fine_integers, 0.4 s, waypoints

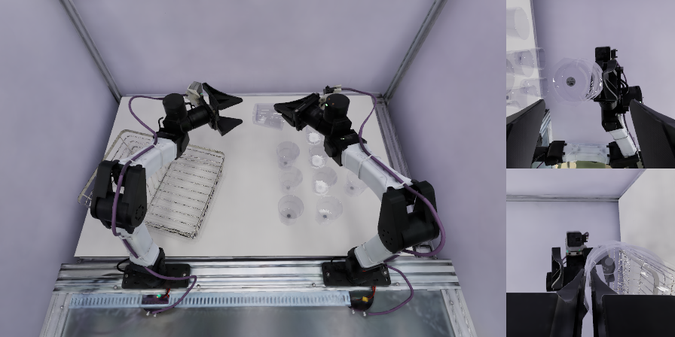R 425 -75 302, 76 63 -15, -7 -15 -99, 6. L 427 51 284, 52 -85 -4, 0 -5 100, 89. Camera -177 5 960, 51 0 -86, -1 -100 -1
42518,-7493,30201,-16291,6928,-7014,626,42687,5098,28420,15730,4175,4406,8897

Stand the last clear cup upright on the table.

49217,-7079,24545,-21077,4415,-10189,0,43834,12783,29674,18903,3345,9151,8938
